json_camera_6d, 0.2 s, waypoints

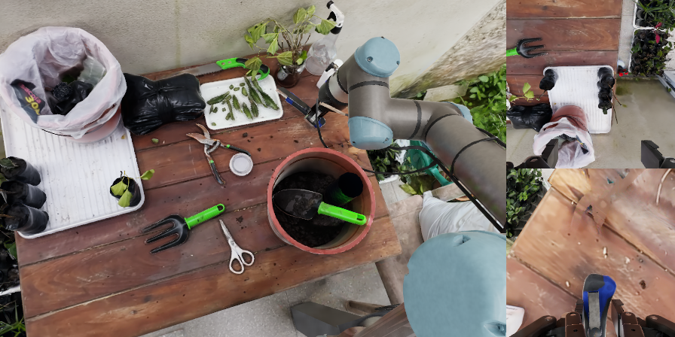R 156 -142 933, -23 19 95, -63 72 -30, 33. L -380 105 392, -22 -23 95, -96 22 -17, 88. Camera 885, 13 -27 -95
{"right": {"position": [0.156, -0.142, 0.933], "rotation": [0.744, 0.666, 0.048, -0.626, 0.721, -0.297], "gripper": 0.033}, "left": {"position": [-0.380, 0.105, 0.392], "rotation": [0.166, 0.950, 0.265, -0.962, 0.216, -0.169], "gripper": 0.088}}

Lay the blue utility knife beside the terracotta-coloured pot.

{"right": {"position": [0.124, -0.150, 0.852], "rotation": [0.855, 0.507, 0.110, -0.456, 0.836, -0.306], "gripper": 0.000}, "left": {"position": [-0.380, 0.105, 0.392], "rotation": [0.166, 0.950, 0.265, -0.962, 0.216, -0.169], "gripper": 0.088}}
